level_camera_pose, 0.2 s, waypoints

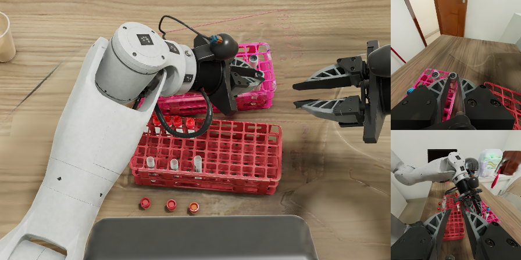R 139 632 373, -89 42 16, 18 0 98, 30. L 95 750 479, 77 58 28, 33 2 -94, 15. Camera 859, -1 89 45, 100 1 0
R535658343411542516518500598030 L524687370577558528533502406015

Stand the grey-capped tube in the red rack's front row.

L524679371577557528533501406000
